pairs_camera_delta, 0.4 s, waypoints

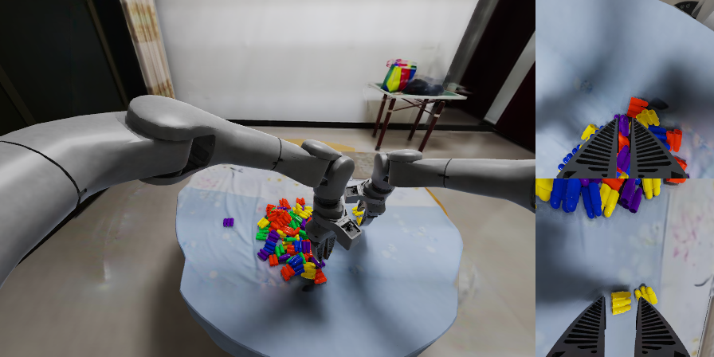R 370 152 852, 11 56 82, 6 -83 56, 54. L 169 245 671, 9 81 58, -83 38 -40, 19. Base. Camera 664, 0 -81 -58

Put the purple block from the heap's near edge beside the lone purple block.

R: position x=-3 y=-39 z=-40 rotation rx=+0.2 ry=+0.0 rz=+0.0 grip=+1 | L: position x=+2 y=+29 z=+26 rotation rx=-0.1 ry=+0.0 rz=+0.0 grip=+2 | base forward=+0 left=+0 turn_left=+0.0
